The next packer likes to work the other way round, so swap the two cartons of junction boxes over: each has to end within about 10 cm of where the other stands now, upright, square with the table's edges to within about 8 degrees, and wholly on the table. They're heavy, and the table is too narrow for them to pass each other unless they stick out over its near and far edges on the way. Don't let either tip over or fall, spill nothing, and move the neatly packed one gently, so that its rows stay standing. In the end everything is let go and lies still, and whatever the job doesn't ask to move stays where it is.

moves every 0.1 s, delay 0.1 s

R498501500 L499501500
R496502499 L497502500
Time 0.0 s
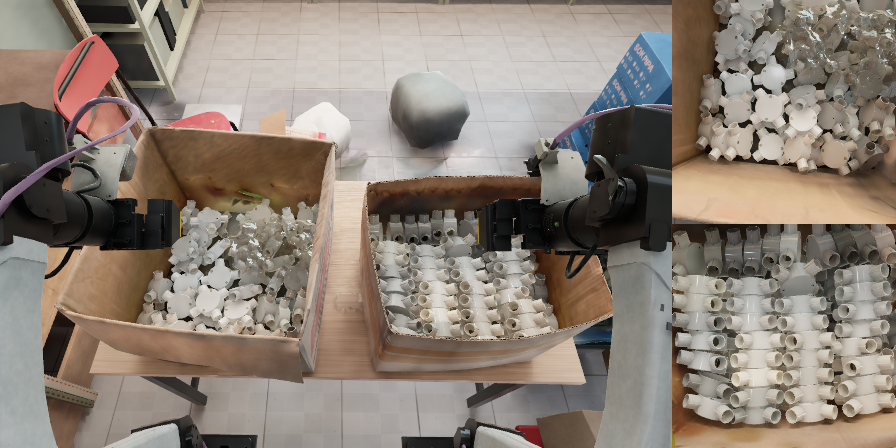C558 R571624324499589546600500503094 L435623325500587548600499502094

R485508496501501500500 L490508499501501500500
R473513494502502500500 L484512499
R453519489504504500490 L471519499504502500490
R442522487507507499490 L465521500507505501490
R433527487509511500487 L458525501510507501487
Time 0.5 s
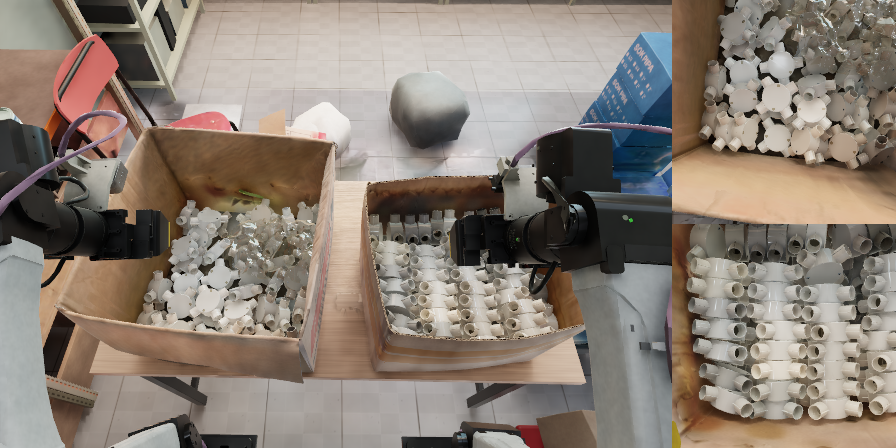C558 R558631321497590544600500507087 L428630323500589545600497505088

R432530489510515500492 L456526504512509502492
R432531492511519501488 L454527506513511503488
R431531495512521501492 L453526508513512504492
R431532496513522502488 L452528509513512504488
R429533497513522502492 L451530509512512503492
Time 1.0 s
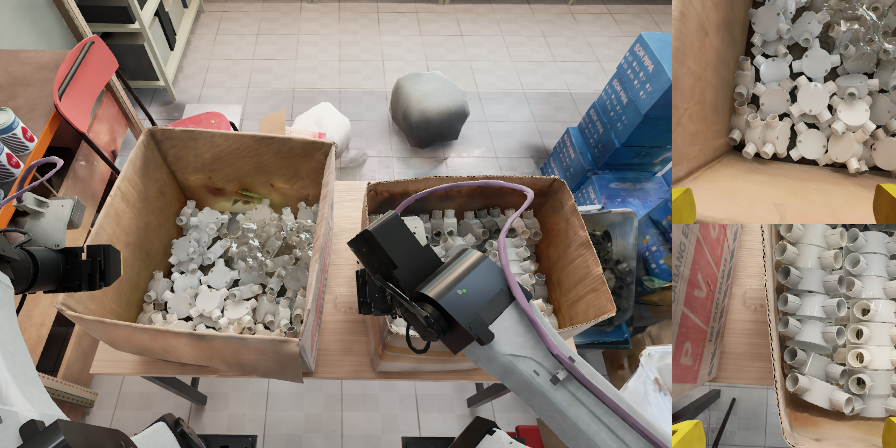C558 R524647311500587548600495508068 L408645319502586550600496504068

R432531496513521503490 L453529508512511503490
R435528496513519504493 L455526508512511504493
R446517499513517505493 L464520508511510504493
R456508502512514506500 L471515508510509504500
R474499505510511505500 L483507507509508503500
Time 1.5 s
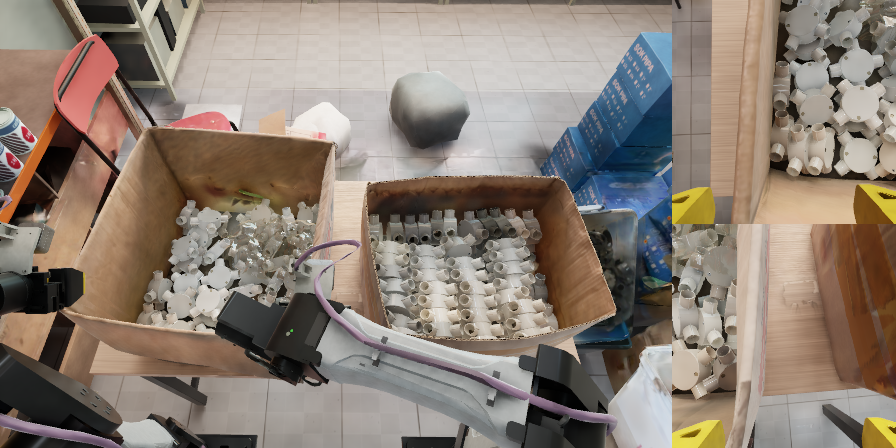C558 R496663306509583554600493493053 L390659319504583556600496498054

R488495505508508503500 L491502506507506502500
R497493505507505501500 L497499505506505501500
R500493504505503499500 L500498505505503500500
R501493504505502498500 L501499504504502499500
R501494504504501498500 L501500503503502498500
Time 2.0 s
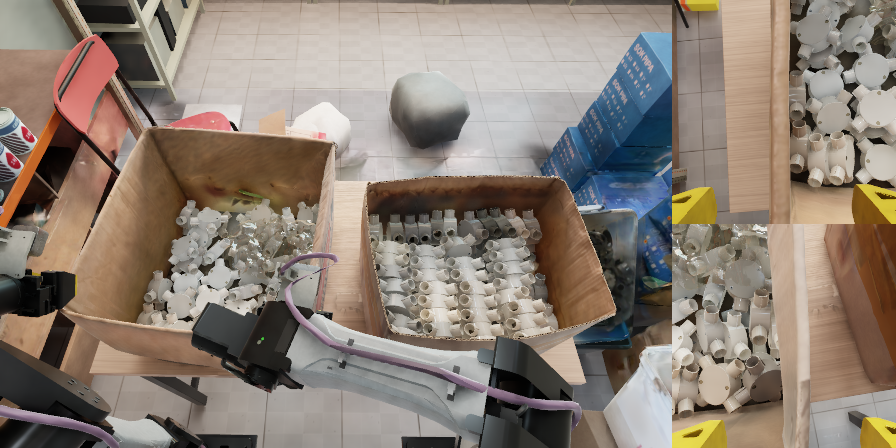C558 R491664306509581558599499486053 L386660320504580560600500493054

R502494503504501498500 L502500502503502498500
R502494503504501498500 L501500502502501498500
R502495502503501498500
R502497502502500498500
R503499501
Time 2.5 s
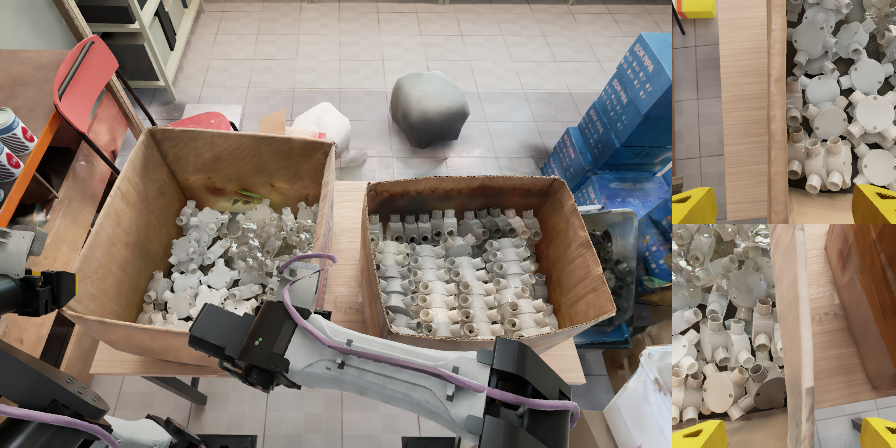C558 R490663307510579560599499485053 L386660320506579561600499492054

R502501500
R502501499
hold
hold
hold
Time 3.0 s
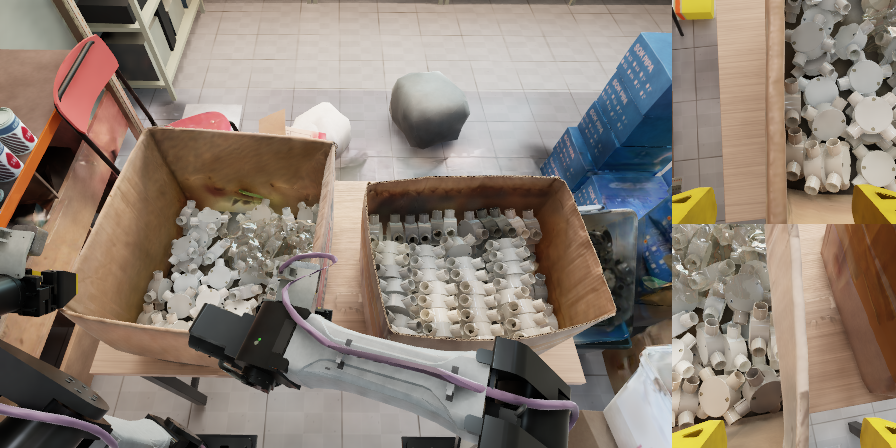C558 R491663308511579561599498485053 L386660321506578562600498492054

hold
R501509506 L500508506
R502517512 L500515512
R502531517 L501528517
R502540521 L502538519
R499538517499500501495 L500536514500499501495
R496532511499499502495 L496529508500498503495
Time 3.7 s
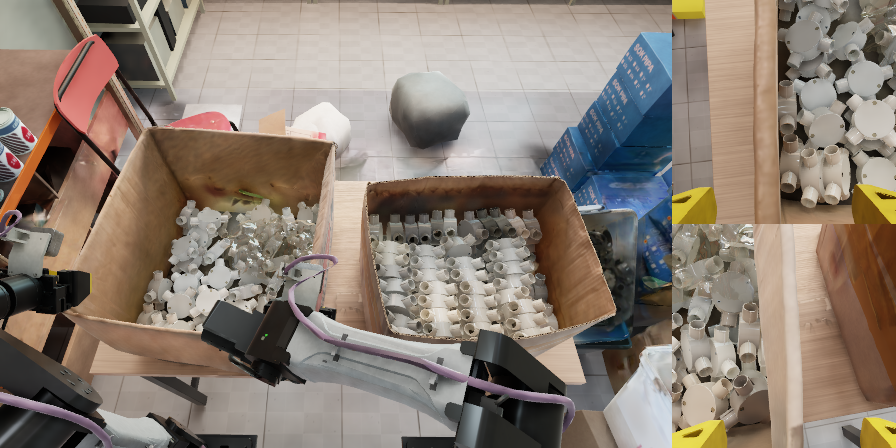C558 R493671311514579560599495485052 L388669324509578561599496490052

R493520506500499504482 L493517505501498504482
R494515504500499504484 L493511504500498504484
R496509503499500503492 L495507503500498503491
R498507502 L497505501499498502500
R499507501498500501485 L499504500499499502485
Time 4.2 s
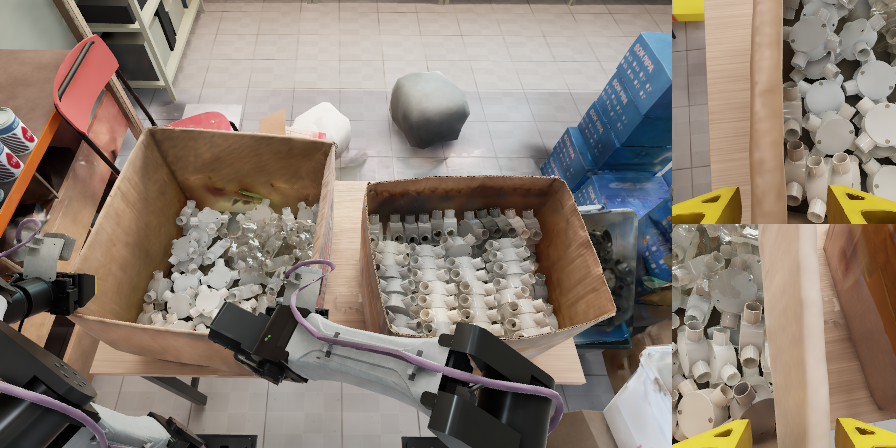C558 R492677313512578561599496486033 L387675326508578563600497491033

R500507501498500501485 L499503500498499502485
R500507501498500501492 L500504499498499501492
R501506500 L501504499
R501505499 L500503498
R501504498 L500502499
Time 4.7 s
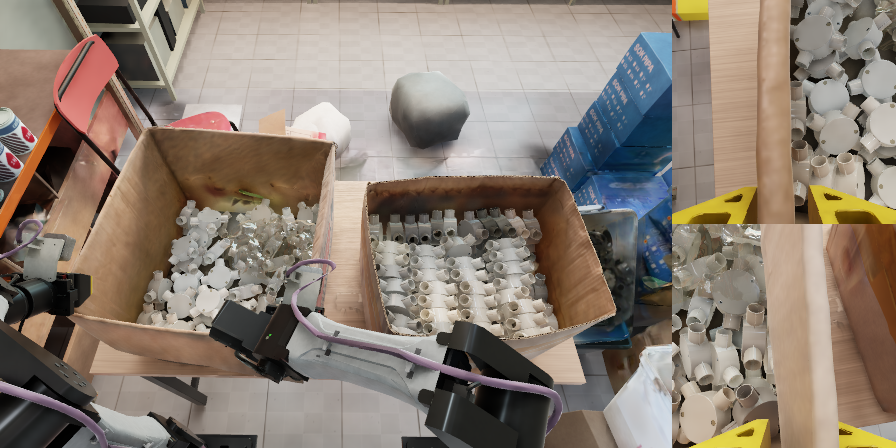C558 R492678314511578561599498485018 L387675326506578562600498492019

R500503498499500500482 L500501500499499500482
R500502498499500500482 L500501500499500501482
R501502497499499499489 L503501499499501499489
R500502498499499500489 L503501499499500499489
R500502498499499500489 L503501499499500499489
R500492501502499499490 L503491502503500499490
R500481503506499498490 L503480505506500499490
R500462509511499498490 L503462510512500498490
R500444515517500497490 L503443515517500498490
R501440516518500497490 L503439516518500498490
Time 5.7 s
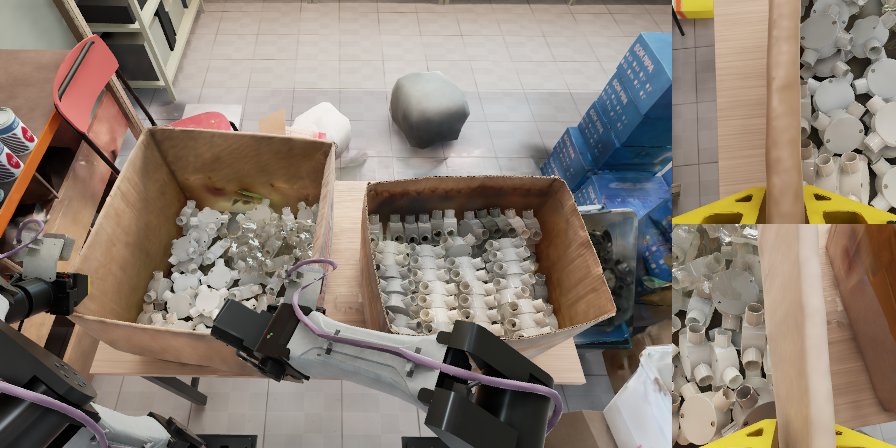C558 R492678314511578561599498485012 L386675326505578562600500493012

R501439517518500497490 L504437518519501498490
R501449517519500498490 L504444519520501498490
R500456517519500498490 L504450519520501498490
R500457518520500499490 L504450520520502499490
R500457518520499499490 L504450520520502499490
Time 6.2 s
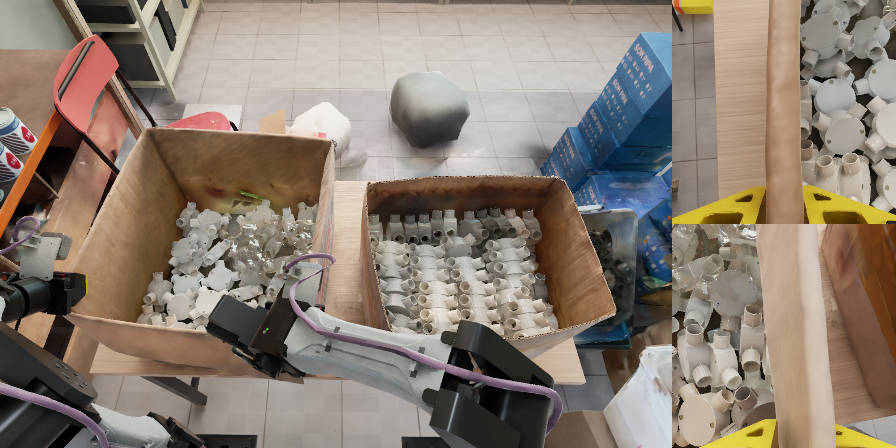C558 R492676314513579560599496484012 L386674326505579561600499493012

R500457518520499499490 L504450520520502499490
R501457518520500499490 L504450520520502499490
R501457517519500498490 L504450520520502499490
R501457517519500498490 L504450520520502499490
R501458518519500498490 L504452520520502499490
R500458519520500498490 L504453522521502498490
R500459519520500498490 L504453522521502498490
R500459519520500498490 L504453522521502498490
R500453519521500498490 L505447523522503498490
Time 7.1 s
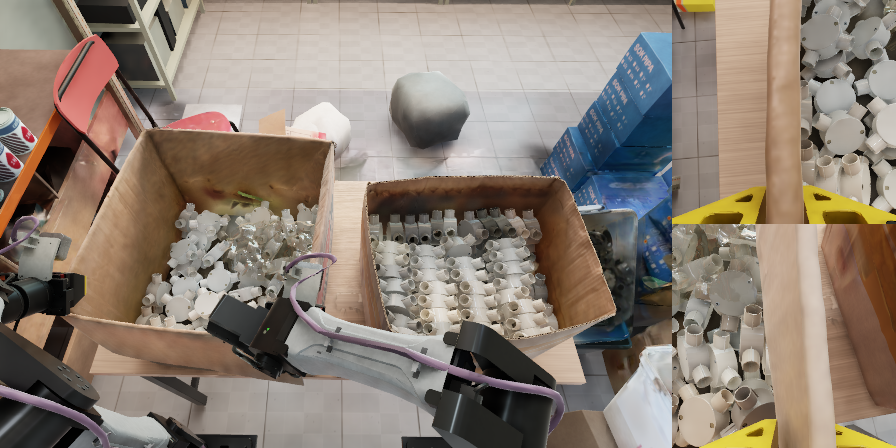C558 R492675313512579559599496485012 L386673325504579561600499494012

R501448520522500498490 L506442524523504498490
R502433522525500498490 L508424529526506498490
R503419525527500498490 L510407533530507498490
R504418533528500497490 L510405540531507499490
R506423540528500497490 L511410546532508499490
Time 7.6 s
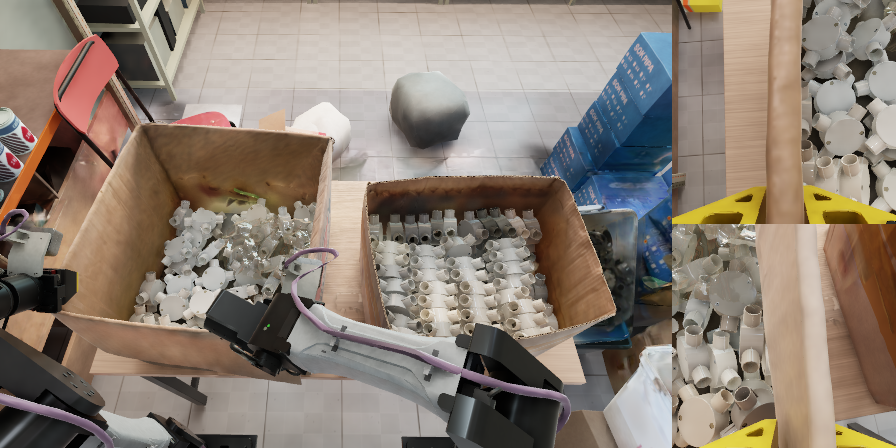C558 R491670313511580560599498485012 L385666324502579561600501495012

R508433554527500496490 L511423560532507499490
R509440565527501496490 L511432572531507500490
R508444578526501497490 L509435586531507502490
R504447587525500498490 L506436595531506503490
R500449594525499498490 L502437602532505504490
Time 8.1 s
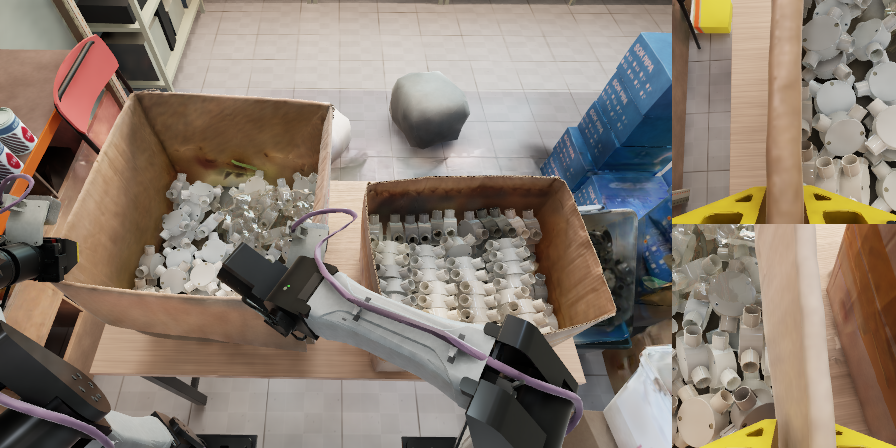C558 R494663328509577563599499487012 L388658336500576565600501498012

R495450598525498499490 L498436604533503506490
R493450599526498500490 L496432606534503507490
R492448599526498501490 L496426608535503508490
R491446599527499501490 L496421612537503509490
R490443599528499501490 L496418615539504509490
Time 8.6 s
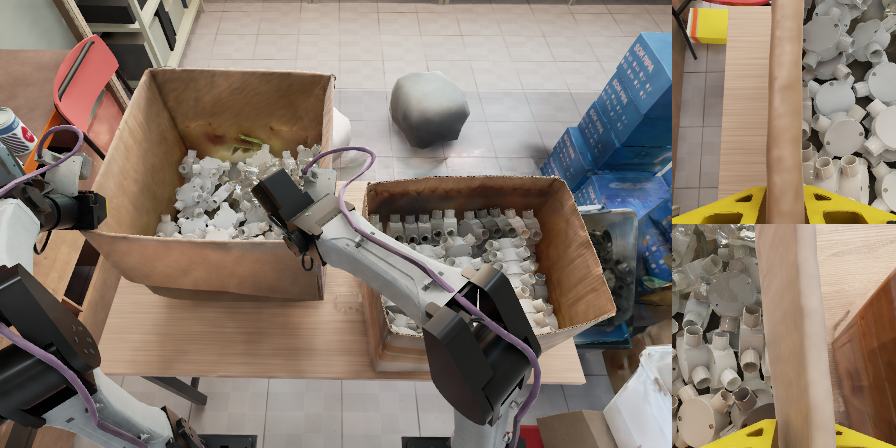C558 R497665356508578563600498491012 L390661361499577564600500502012

R489441597529499501490 L497416616540504509490
R489440595530500501490 L498413618541504509490
R489439587529500501490 L499411611540504509490
R488438580528499501490 L500409603540504509490
R487437565527499501490 L500410587538503509490
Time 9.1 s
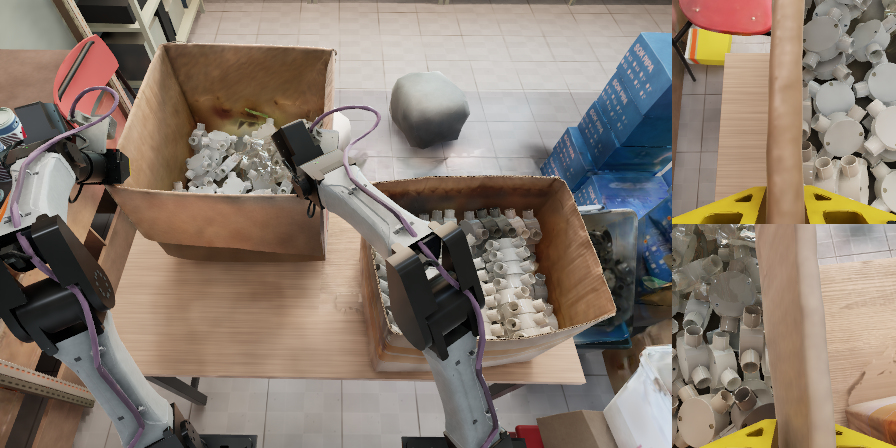C558 R497670385507576565600499491012 L391665389498575566600501502012

R487439552525499500490 L500412575537503508490
R487441539524499500490 L499415562536503508490
R486443531524499500490 L499418554536503508490
R487445526524499500490 L499419549536503508490
R486445526525499500490 L498419549537503508490
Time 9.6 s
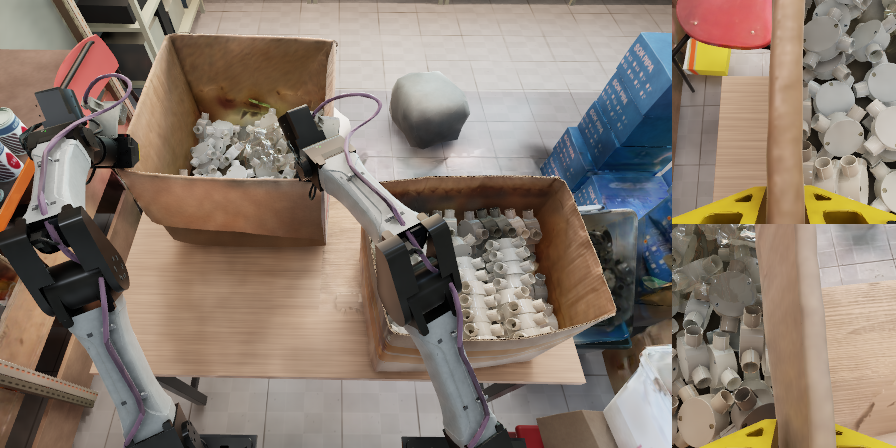C558 R498673395507576565600499491012 L391668399498575566600501502012

R485445527526499501490 L498419550538503509490
R485447528527499501490 L497421551539503509490
R484449529527499500490 L497424551539503508490
R484449529527499500490 L497424552539503508490
R485448529527499500490 L497423551538503508490
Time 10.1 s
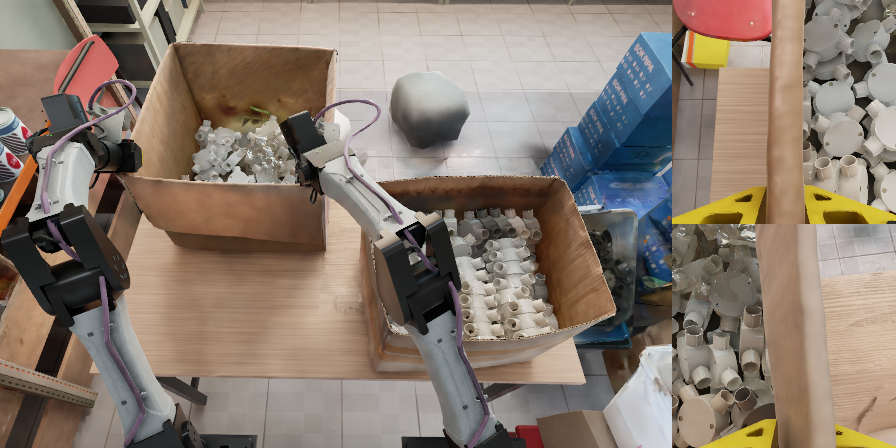C558 R498677394507577563600499491012 L391672399498577564600501502012

R485448528526499500490 L497423551538503508490
R485449526525498499490 L497424549537503508490
R486452524524498499490 L498427547535503507490
R487456522522498498490 L499431545534503507490
R488460520520498498490 L500433543532503507490
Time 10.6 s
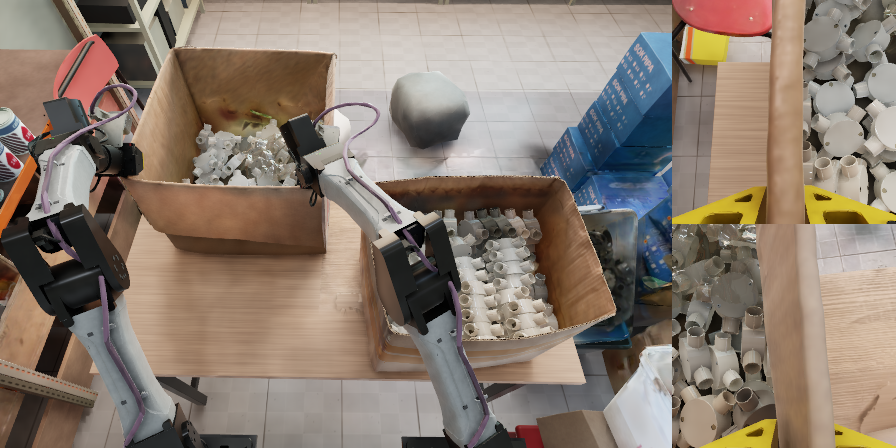C558 R498678394506577563600499491012 L391674398498577564600500502012

R488465517518498497540 L500437541531503507540
R490468515516497497540 L502440539529502507540
R490469511514498499529 L502444533525503508530
R494474504509500501500 L500480513510502507500
R498462499507502503500 L495512502499501505500
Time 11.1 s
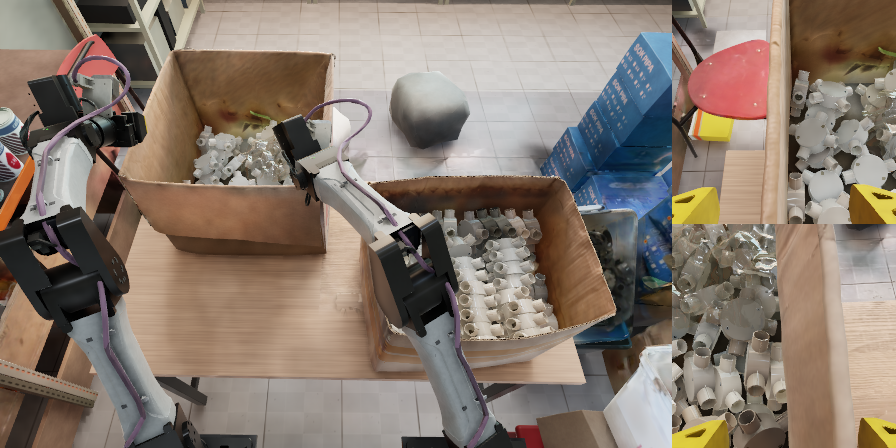C558 R495676396507571570600494496051 L394651408499554584600501501052

R499449494507502504500 L492527496493500504500
R505439487506502504500 L499526490491499504500
R511432482505502505500 L505522484489499504500
R530443476501501505500 L524522473486498504500
R547461472497501504500 L538524465483498504500
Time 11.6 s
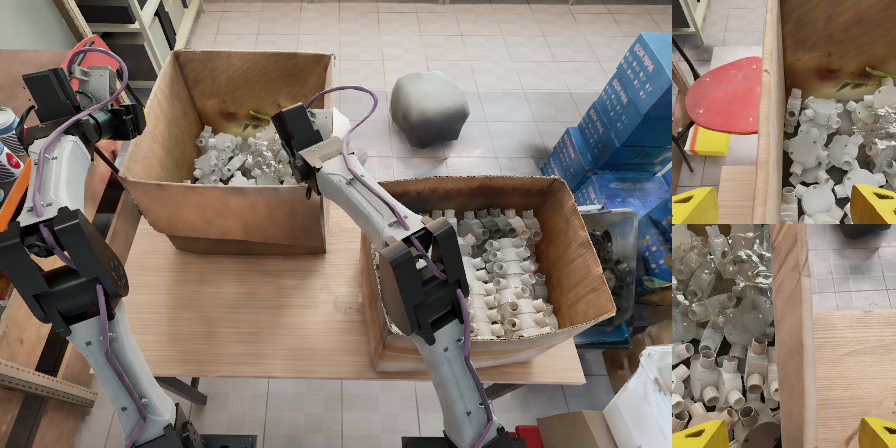C558 R497663392506569572600495496051 L396647407500552585600500500052

R565481468492500504500 L559530457479498504500
R578490470490500505500 L569533454476497504500
R582493469489499506500 L571539448473495504500
R579490467489497507500 L568541445472494504500
R574489466489495507500 L565544442471493504500
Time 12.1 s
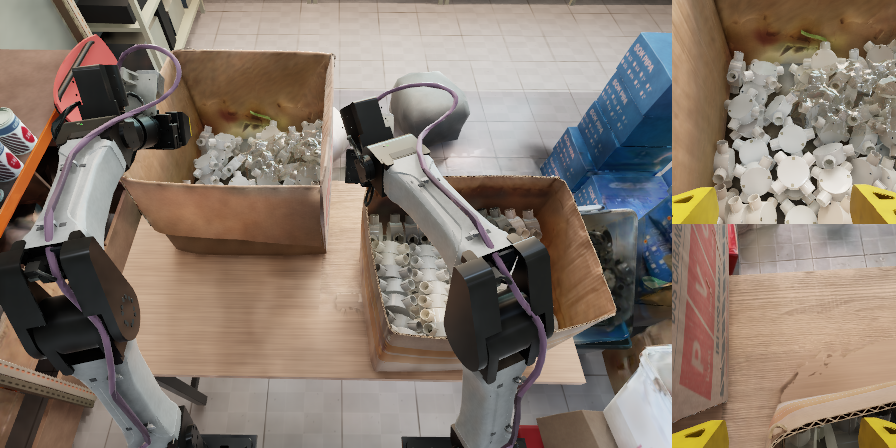C558 R527658379508579561600495494051 L427642392504563577600496498052

R572490464489494507500 L564545440470493505500
R572494462488493506500 L563545439469493506500
R572497460487493506500 L563545438469493507500
R572498459486492506500 L562544437469493508500
R571498458486492506500 L560541437469492509500
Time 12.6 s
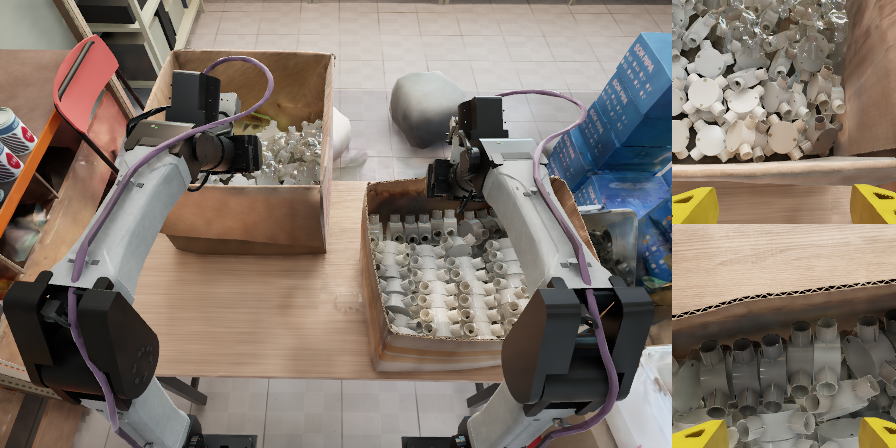C558 R563655366504588548600498494051 L463643373509579561599489499052

R570497458486491506500 L558536439470492510500
R569493460488491506500 L558531442472493510500
R569497463488491506500 L557540444471493512500
R569508462486491507500 L557551443470494513500
R565520463484491508500 L553558445471495515500
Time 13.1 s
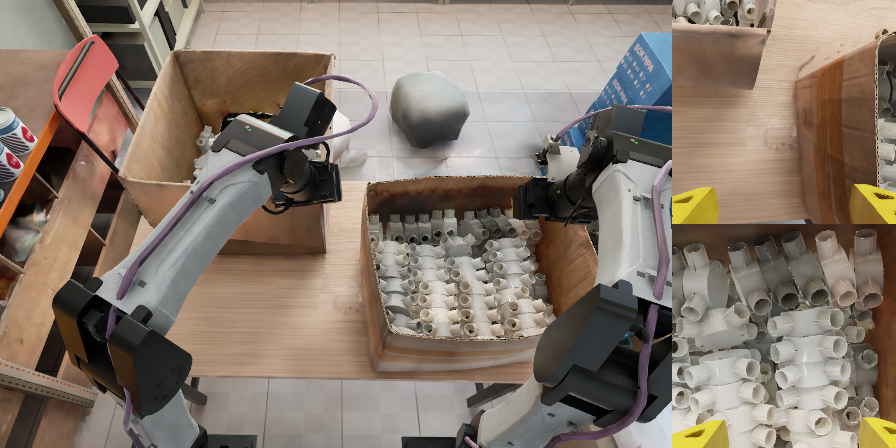C558 R598653350501594533600500496051 L499643352515590541598482504052

R562524464485491508500 L549559448473495515500
R547523470488492507500 L537556458477496515500
R535520476491493507500 L526554467481497515500
R517513485495495506500 L506548479485498516500
R507508493497496505500 L495542488489500516500
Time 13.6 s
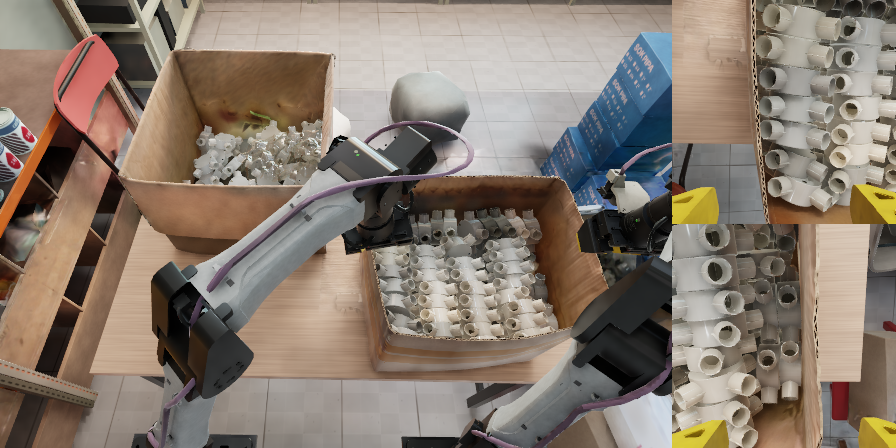C558 R624661337496598517600504501051 L525652334515597520598482512052

R499504497499498504500 L487537494492502516500
R498502500499499504500 L485534497494503516500
R497502501500501504500 L484534497494504516500
R497502501500501504500 L484534498494505516500
R497503501500502504500 L484534498494505516500
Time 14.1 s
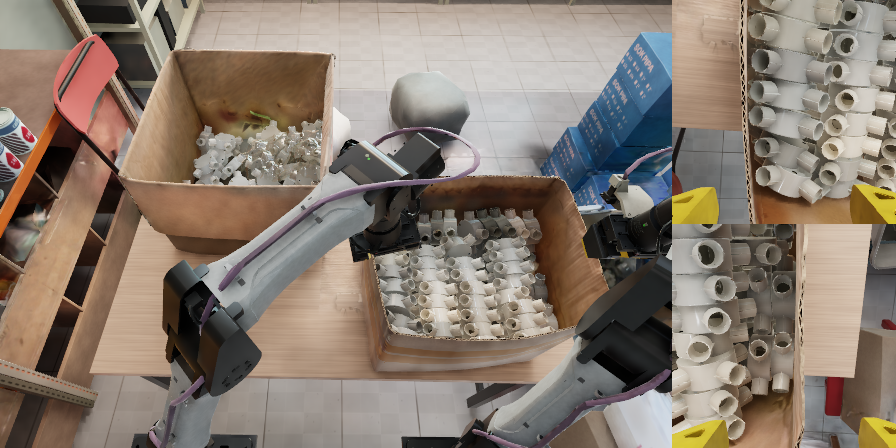C558 R625662336494599516600505505051 L526654333515597517597482516052

R497503501500502504500 L484534498495506517500
R497503501500502503500 L485531499496505515500
R498502502500502503500 L488523500497505512500
R498500501 L490513500499503508500
L494506499500502505500
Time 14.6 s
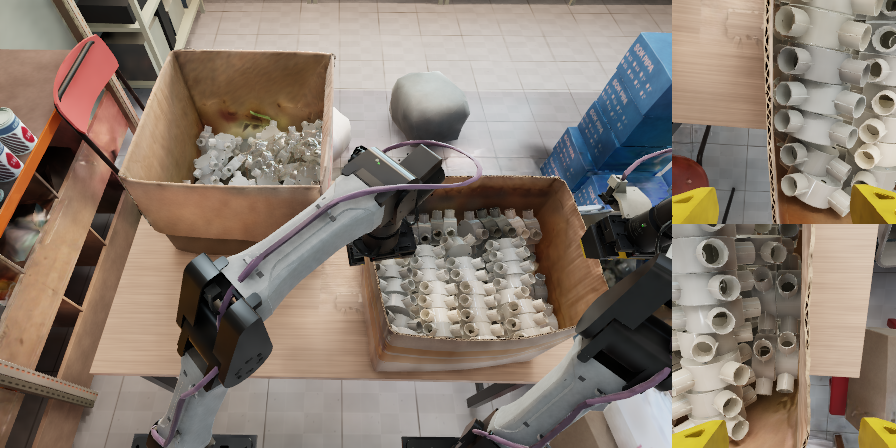C558 R624663336492599515600507505051 L524661333505599512599493513052

L497503499
L498502500
hold
hold
hold
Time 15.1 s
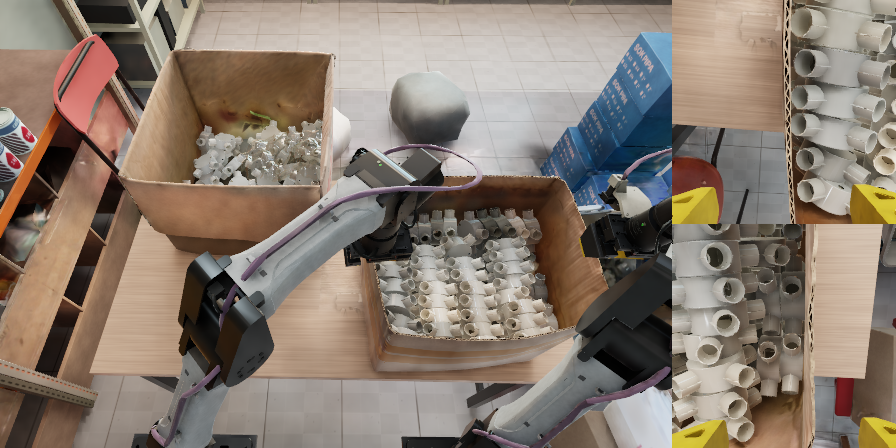C558 R624663337491598515600508504051 L522662333502599513599497512052

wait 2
R500509508 L501509507
R500518515 L501518514
R500533522 L502532520
R500546527 L502543526
R498546521501498499489 L502540522500499498489
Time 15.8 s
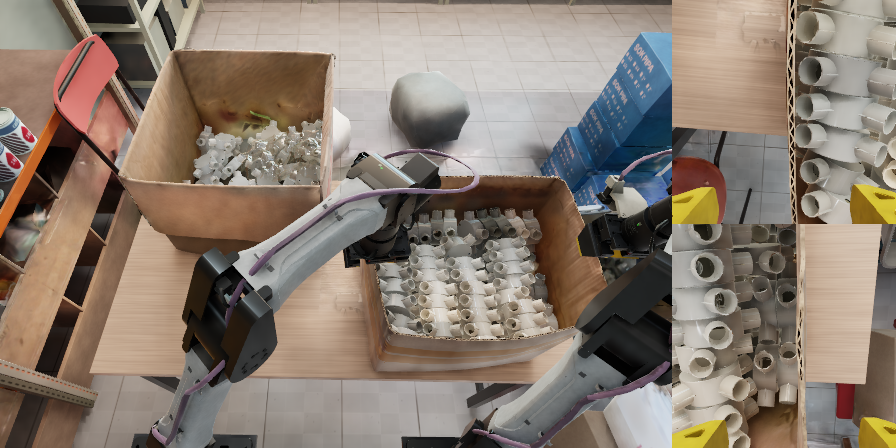C558 R625668339491598515600509502051 L522668335500599511599499512052

R500540515501499499489 L505533516502500496489
R502526509502499498479 L507519511503500495479
R504517509503499497484 L508511508503500495484
R502511507502499498492 L508501508503500495492
R500508505 L507498507502500496500
